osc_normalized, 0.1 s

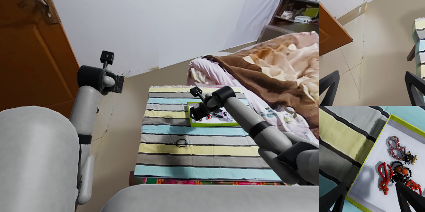R 587 -132 61, 40 22 -89, 52 -85 3, 66. L 596 274 244, 75 12 -65, -2 -98 -21, 89. Base. Camera 66 59 659, 69 0 -72, 1 -100 1

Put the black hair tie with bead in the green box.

[-0.067, 0.038, 0.001, -0.047, 0.051, 0.076, -0.52, 0.000, 0.000, 0.000, 0.000, 0.000, 0.000, -0.98, 0.000, 0.000, 0.000]
